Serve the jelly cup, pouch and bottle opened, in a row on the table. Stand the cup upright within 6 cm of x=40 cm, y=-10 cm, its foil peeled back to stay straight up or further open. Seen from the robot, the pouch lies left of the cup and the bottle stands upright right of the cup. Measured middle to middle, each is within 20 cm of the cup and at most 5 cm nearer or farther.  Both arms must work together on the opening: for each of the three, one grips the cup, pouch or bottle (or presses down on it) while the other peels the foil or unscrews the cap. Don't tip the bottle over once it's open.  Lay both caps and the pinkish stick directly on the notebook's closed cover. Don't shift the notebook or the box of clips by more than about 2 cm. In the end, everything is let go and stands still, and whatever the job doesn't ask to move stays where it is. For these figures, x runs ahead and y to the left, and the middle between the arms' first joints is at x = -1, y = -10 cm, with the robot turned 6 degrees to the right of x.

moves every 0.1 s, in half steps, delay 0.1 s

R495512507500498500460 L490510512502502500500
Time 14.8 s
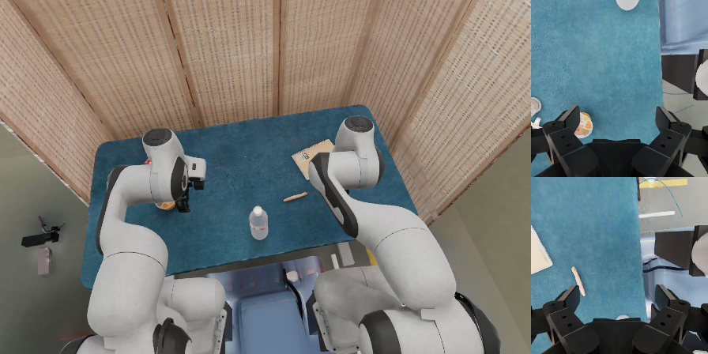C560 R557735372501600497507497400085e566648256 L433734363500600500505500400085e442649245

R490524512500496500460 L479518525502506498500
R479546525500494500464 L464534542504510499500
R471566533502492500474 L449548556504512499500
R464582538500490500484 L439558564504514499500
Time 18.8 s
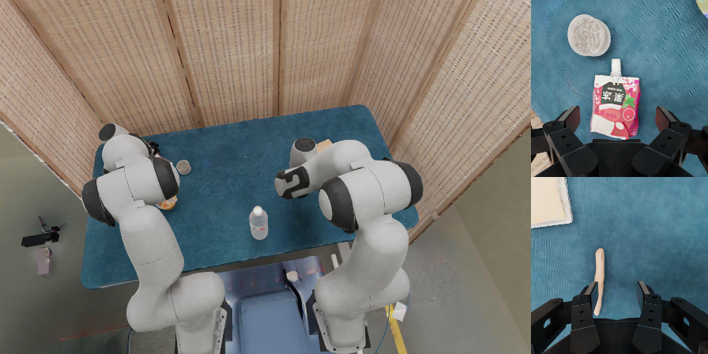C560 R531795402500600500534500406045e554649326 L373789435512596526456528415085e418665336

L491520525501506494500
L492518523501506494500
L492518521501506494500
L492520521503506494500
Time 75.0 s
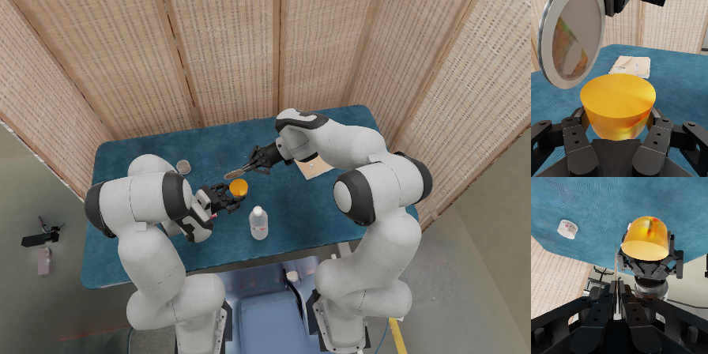C560 R477757408417552482534522409003e563651331 L470783398574530560563500422060e431652322

R493500535472502487497 L497498506
R493502535472502487497 L497498506
R493502537470500486497 L497500504
R493504535470500486497 L497500504
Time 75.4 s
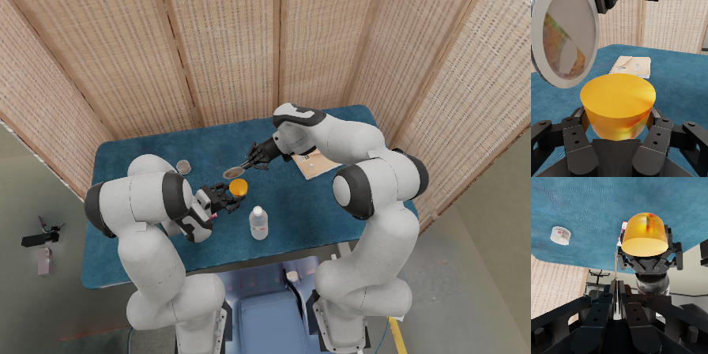C560 R476756410419553475535508407003e563654335 L470783398574530560563500422060e431652322

R493506537470502486497 L497500504
R493506535470502486497 L497500504
R493508535472502487497
R493510535470502486497
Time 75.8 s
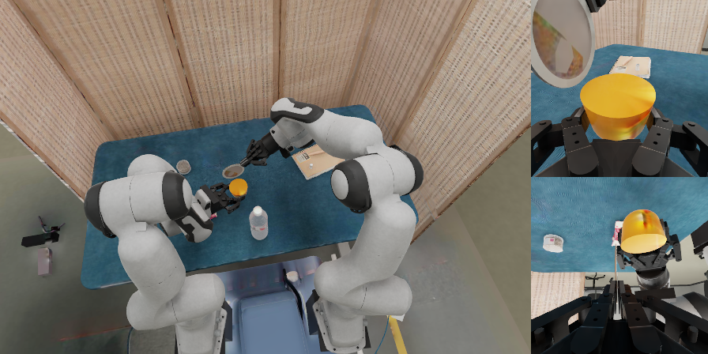C560 R475756413422553467535493406003e563658340 L470783398574530560563500423060e431652322

R493510535470502486497
R493512535470500486497
R493512535470500486497
R493514535470500486497
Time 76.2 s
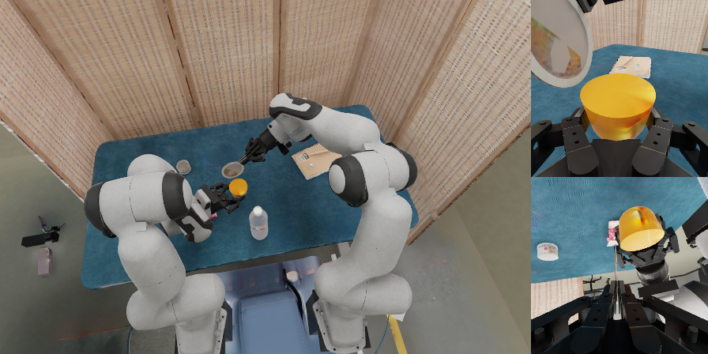C560 R475756415424552461534481408003e563661345 L470783398574530561563500423060e431652322

R493516535470500486497
R494516533470500484497
R494518533470500484497
R494520533472500485497
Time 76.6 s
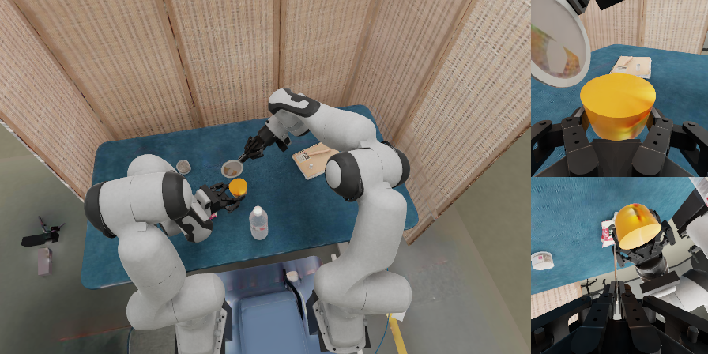C560 R474757418427549453533465412003e562668351 L470783398574530561563500423060e430652322

R494518529476500485497
R498516524484500489497
R500514520490500490497
R501512516496500491497
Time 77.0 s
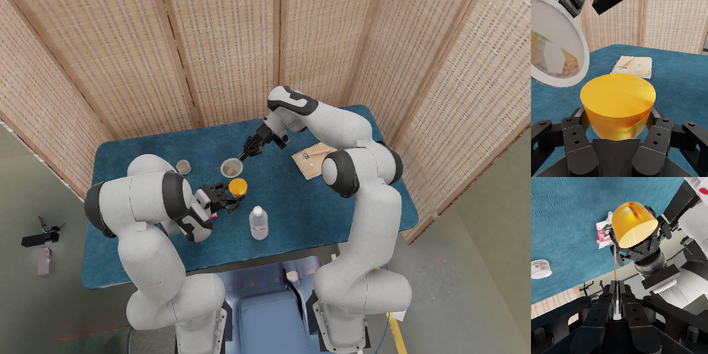C560 R473758420428546448532455417003e561673355 L470783399574530561564500423060e430652322

R501512514498500491497
R502512513498500491497
R502512513499502494497 L502498498
R504512511 L503498496
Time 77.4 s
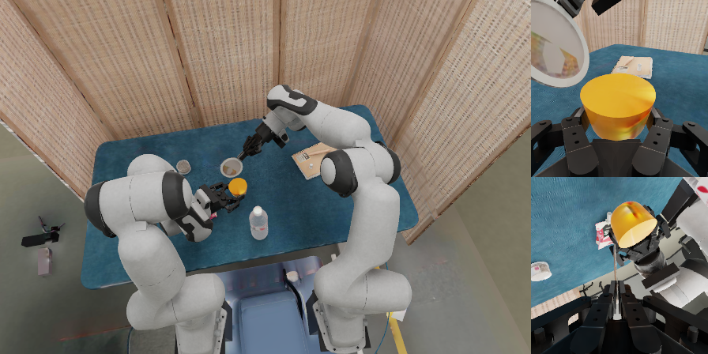C560 R472758421429546446532453418003e561674357 L470783399573529561564500423060e430652322

R504510509 L503498496
R504508509 L503496496
R505508507 L503496496
R505506507 L502496498
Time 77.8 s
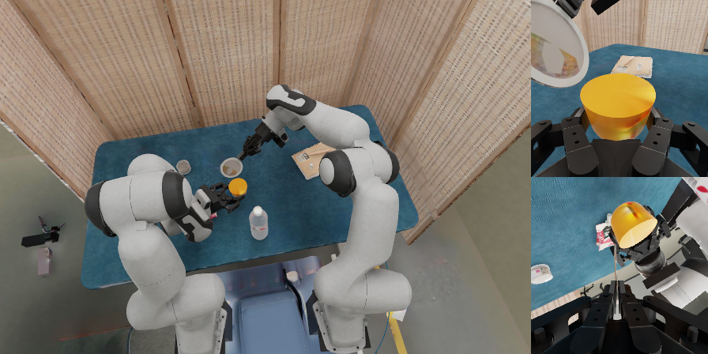C560 R472759421430547446531452418003e560675357 L470783399574530561564500423060e430652323

R505506507 L502496498
R503506507 L502496498
R501504504 L500496498
R501504504 L500496498
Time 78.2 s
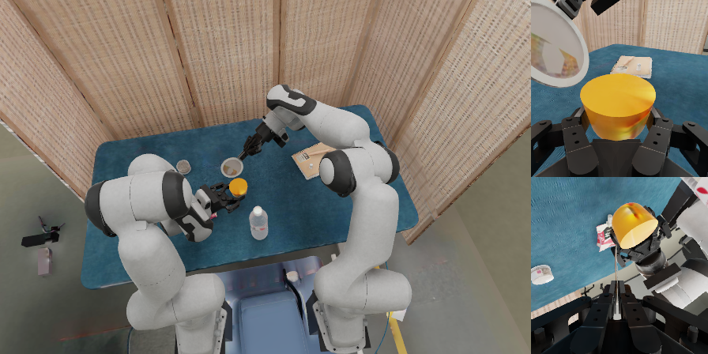C560 R473759421430547446530452418003e560675357 L470783399574529561564500423060e430652323

R501504504 L500496498
R499504504 L500496498
R499504504502500500521 L500496498
R499502504502500500521 L498496498
R497502504502500500519 L500496498
R488494500501500504509 L505496495
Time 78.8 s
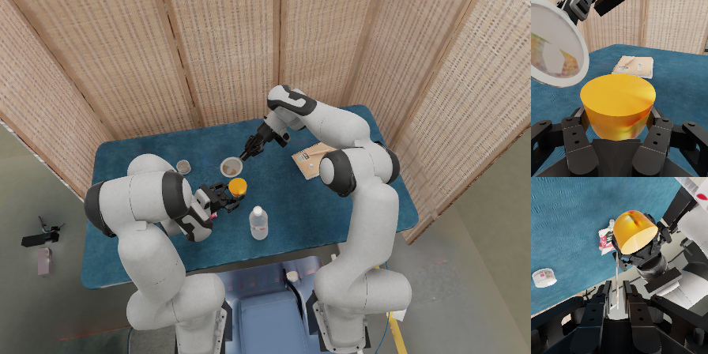C560 R475760422431549447529452417019e560675357 L469783399573529562564500424060e430652323

R491486502 L511498494
R499482506 L512500492
R519470520 L512500492
R538458527 L512500492
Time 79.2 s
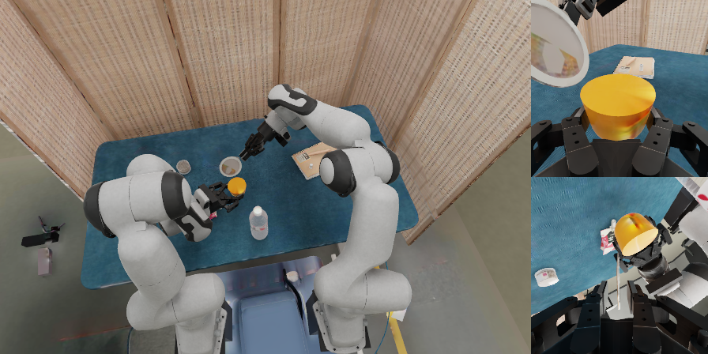C560 R475760424430549448529453417024e561675357 L469783399573529562565500424060e430652322

R546444513503498494536 L514510490
R548434493507498487536 L516522489
R535434454513498476533 L521546484
R523432419516498468523 L526570478
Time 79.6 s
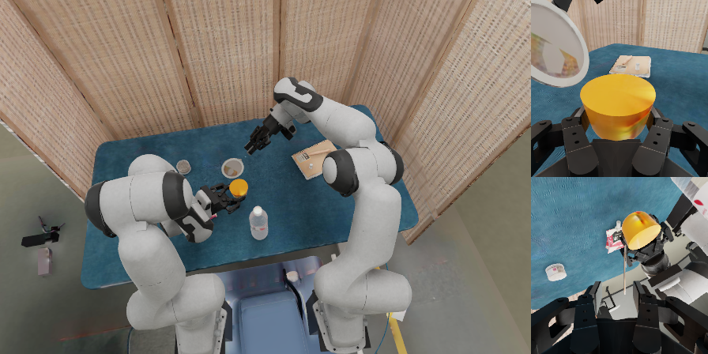C560 R481754428431553451528456414041e562673355 L471784398574530561563501423060e431652323

R515446411514498470514 L525570484
R513466399519502465505 L521576488
R517484389521504463500 L517574495
R519496398518504467500 L511564504
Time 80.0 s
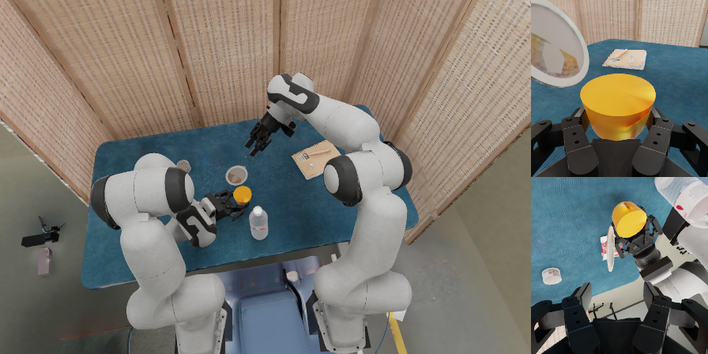C560 R481746420439565455525461411060e560661344 L474791393574530560563501422060e430656329

R523498390519504465500 L508562512
R525498387521506463500 L503558515
R525498399520506467500 L501552514
R524498393523506466500 L501546514
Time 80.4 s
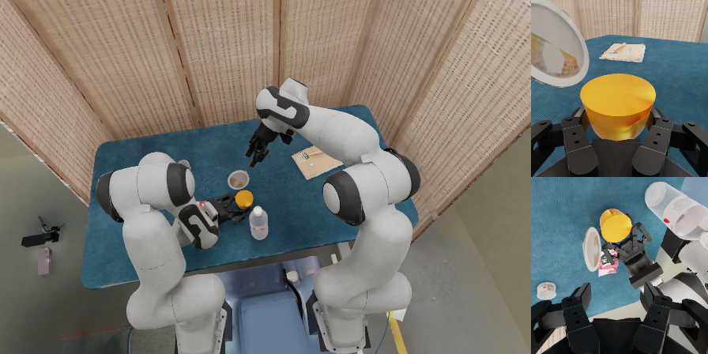C560 R482746408450578461520467408060e557651329 L475798392574530560563501422060e429661335

R525498387525506464500 L499540514
R525500399522508468500 L497534514
R526498393522508468500 L496526511
R530498392525508466500 L496522511
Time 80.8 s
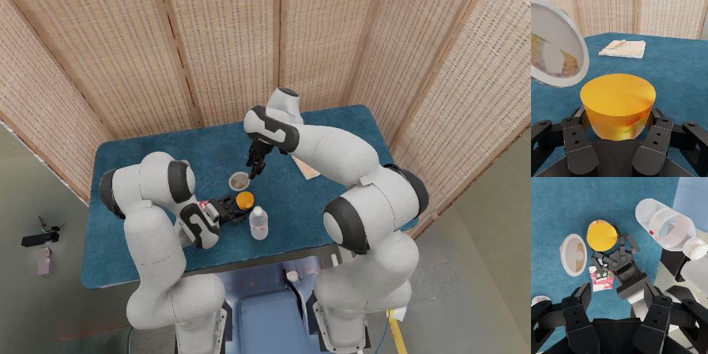C560 R483745397461587469517474405060e554645315 L476801393574530560563501422060e428664338

R530500404522508470500 L496518511
R529500400524508468500 L496516511
R531500400525508466500 L496516509
R529502408524508468500 L497516507
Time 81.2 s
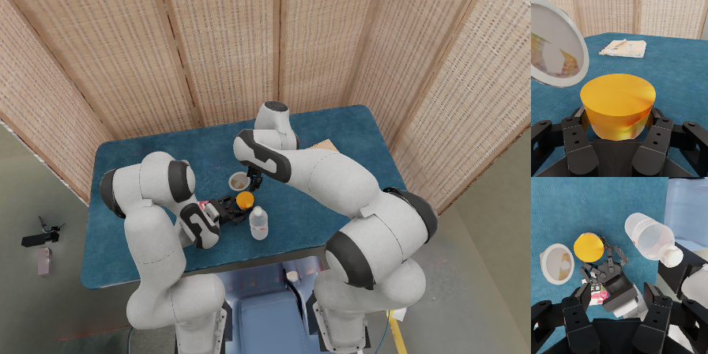C560 R484744385474594479514482403060e553642298 L476802393574530560563501422060e428665338

R530502416522508471500 L497514504
R530504426521508475500 L500508502
R530506438518508479500
R528506448515508483500
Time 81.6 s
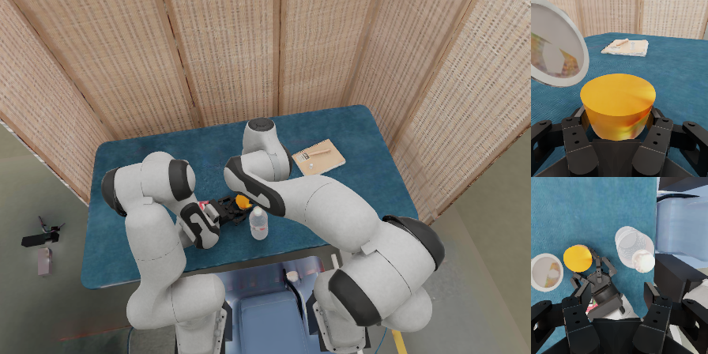C560 R485743372489599489512491401060e552642282 L475804394574529561564500423060e427667341

R526506458513508486500
R523508466510508488500
R522508471510508490500
R520508471508508489500
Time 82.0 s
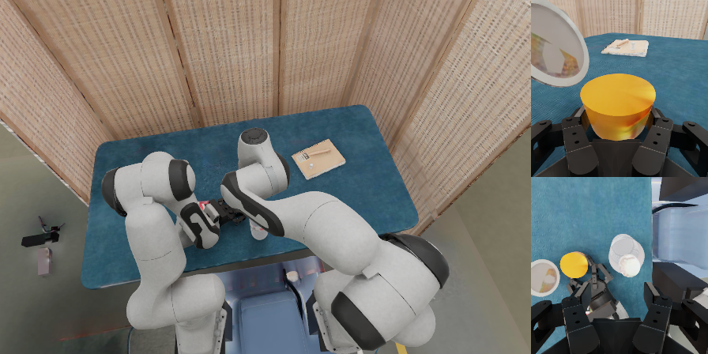C560 R487743367495600495511495401060e552643274 L475804394574529561564500423060e427667341

R518508471508506491500
R518508471508506491500
R517508475508506491500
R516508479505508493500
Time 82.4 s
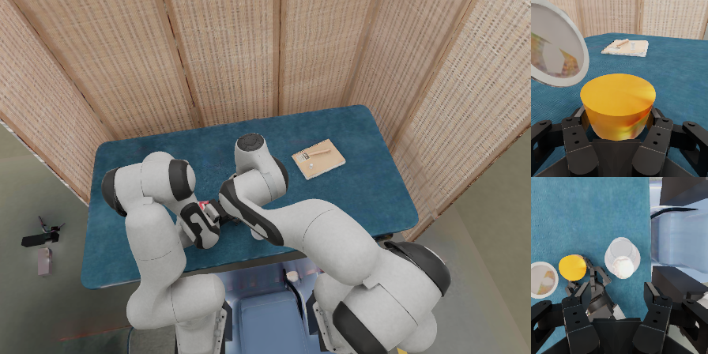C560 R487743364498600497511498401060e552644271 L475804394574529561564500423060e427667341

R517508485505508495500
R517508487503508496500
R516508489503506496500
R514508488502506498500
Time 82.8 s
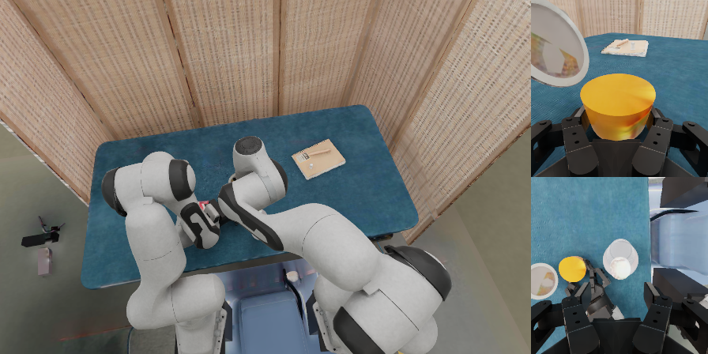C560 R487743363499600499510499401060e553644269 L475804394574529561564500423060e427667341

R512506490502506498500
R507504493
R503502496
hold
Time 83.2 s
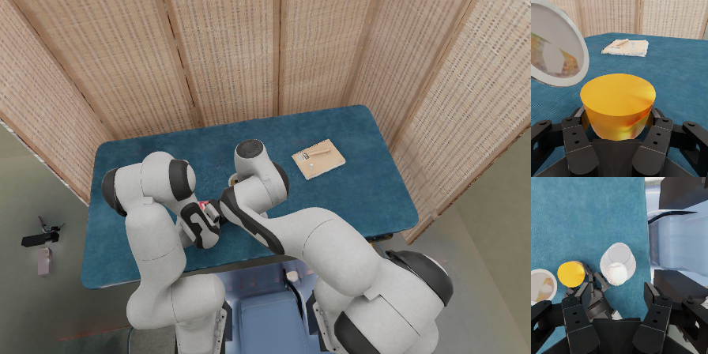C560 R489744362501600500508500400060e553645267 L475804394574529561564500423060e427667341

hold
hold
R496500501
hold
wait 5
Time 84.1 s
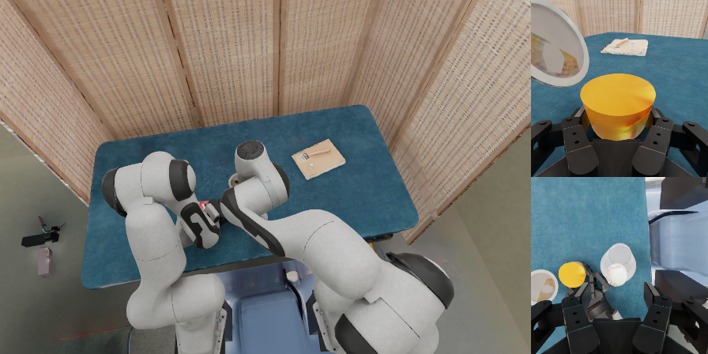C560 R490744362501600500507500400060e553645267 L475804394574529561563500423060e427667340

R502506502 L498500500498500500525
R506512503 L498500500498500500525
R509528506 L500500500498500500525
R513542507 L500498500500500498518
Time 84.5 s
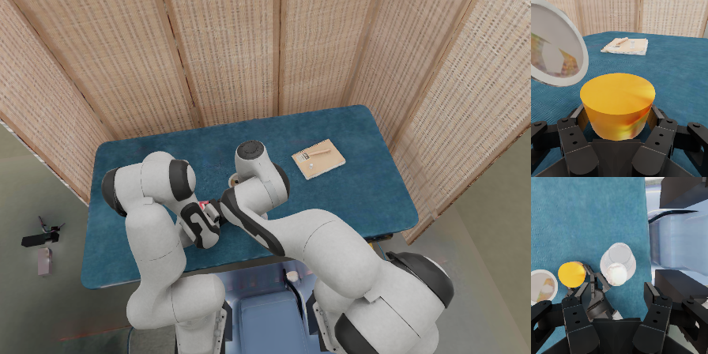C560 R489745362500600500507500400060e553645267 L475804394574530561563501423071e427667340

R511552504 L500498500500500498509
R510554502
R506546501 L494496497
R504534503 L488494490
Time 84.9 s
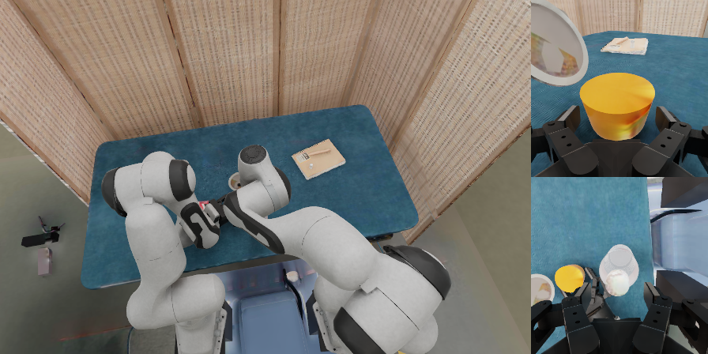C560 R490751362500600500507500400060e553644270 L475804394574530561564500423085e427666340

R504520503 L472488476
R505510505 L456482465
R506506503 L444476453
R506504503 L437470445
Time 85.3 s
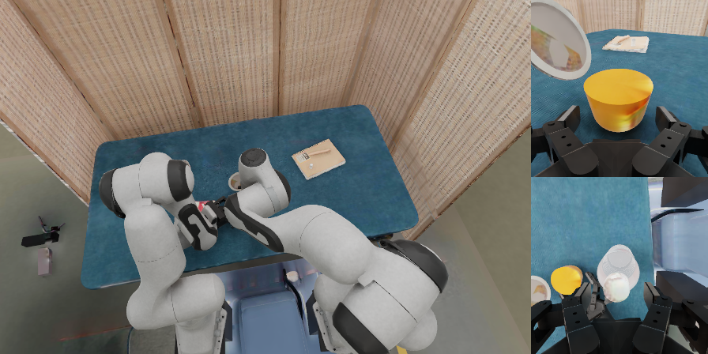C560 R490754362500600499507499400060e552643272 L473804392573531561564500423085e427666339

R506504503 L444456449503508496500
R506504503 L454444455502516498500
R506502503 L473422469500528500500
R504502503 L487406481500538502500
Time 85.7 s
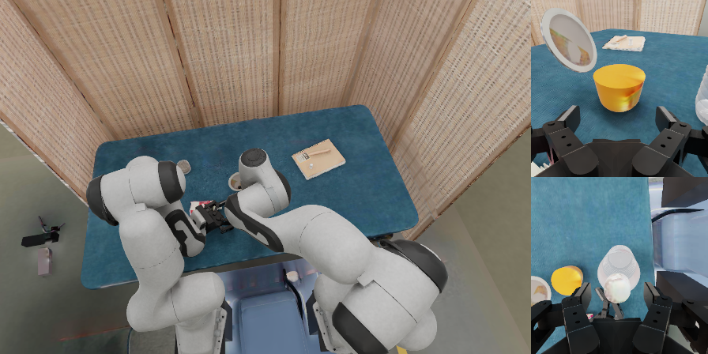C560 R491755363500600500507500400060e552643272 L463800384575532558562500421085e423661333

L496398489499542506500
L498404491497542507500
L498424491497536507500
L498440491497532507500
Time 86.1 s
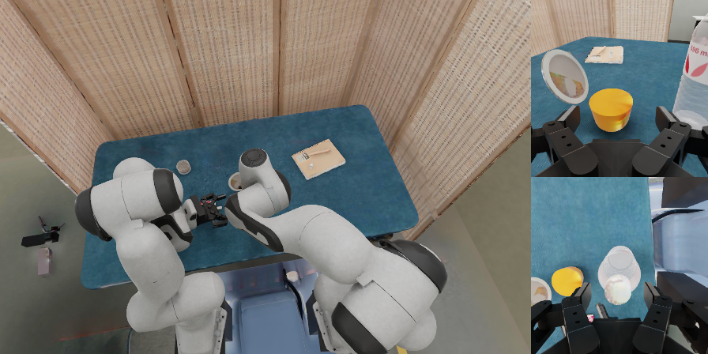C560 R491755363500600500507500400060e552644272 L462786383584532543546500411085e426652322

L500456492497528507500
L500466492497524506500
L500474492497522506500
L499478494497518506500
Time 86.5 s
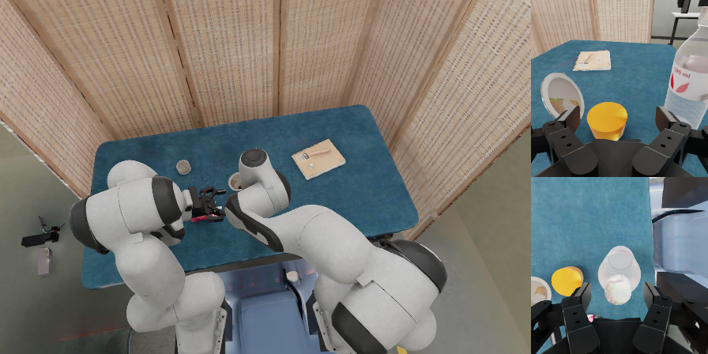C560 R491755363500600500507500400060e552644272 L462778383588535533535501406085e428648314

L499484494497516504500
L499484494497516504500
L499484494498516502500
L497482493498516502500
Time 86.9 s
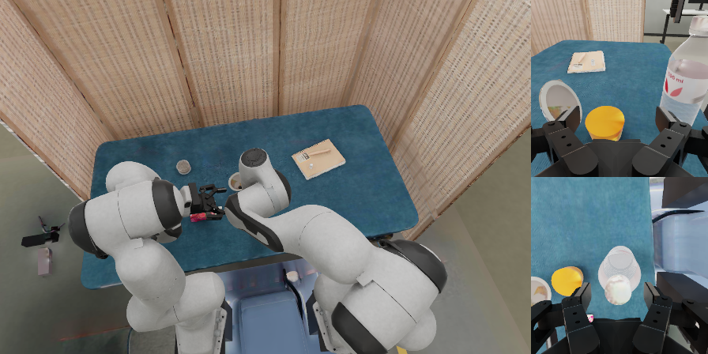C560 R491755363500600500508500400060e552644272 L462775383589537528530501405085e429647311

L499484496498514502500
L499488496498512500500
L499492494498510500500
L499496494498508498500
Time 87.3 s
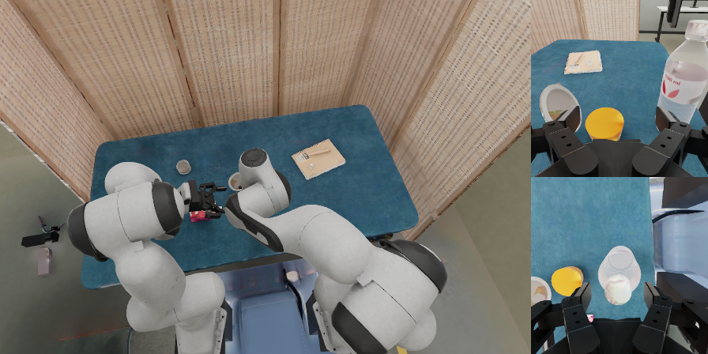C560 R491755363500600500508500400060e552644272 L462773383589538525527501404085e429646310

L500498492498508498500
L499498494498508498500
L501498496498506498500
hold
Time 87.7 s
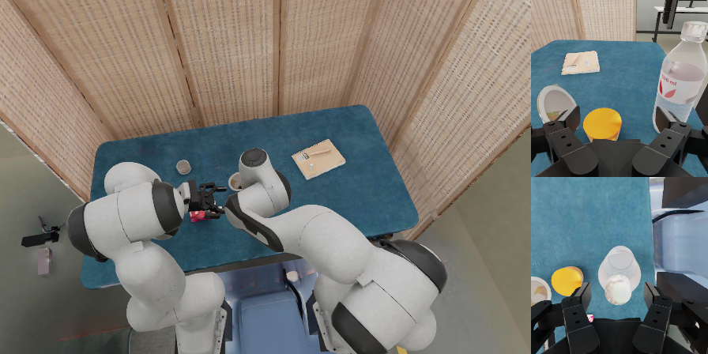C560 R491755363500600500508500400060e552644272 L462772382590538523525500403085e429646310

hold
L500504500
L500506500
L500506500
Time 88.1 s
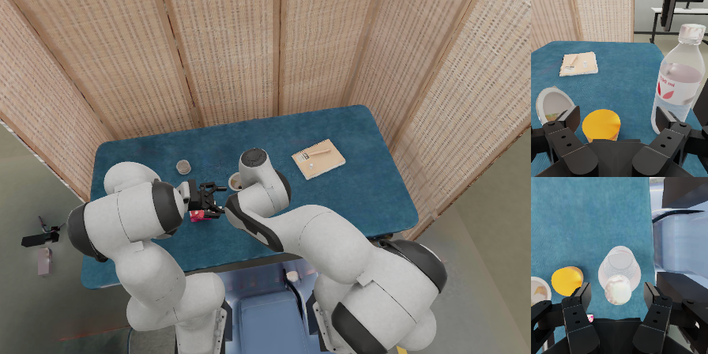C560 R491755363500600500508500400060e552644272 L462772382590538522524500403085e429646310

L500504502
hold
hold
hold
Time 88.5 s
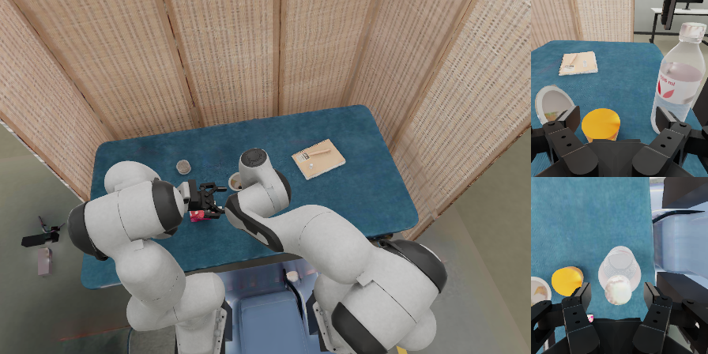C560 R491755363500600500508500400060e552644272 L462773382590538522524499403085e429646311

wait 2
R500488500
R500476500
R501452496
R502430490
R504430478
R504440470
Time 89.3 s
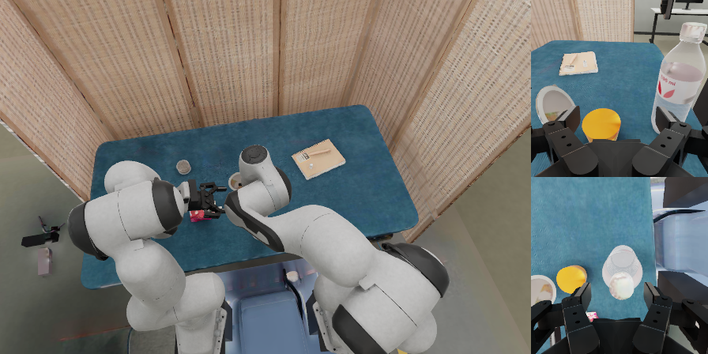C560 R491750364500600501507501400060e552644270 L462773382590537522523499403085e429647311

R504462468
R503478472
R502486476
R502492480
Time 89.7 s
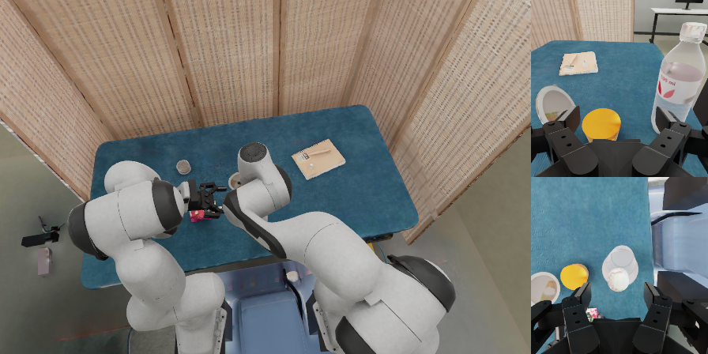C560 R491745363500600502508502400060e553645265 L462773382590537522523499403085e429647311

R502492480
R499492484
R498494487
R497496493
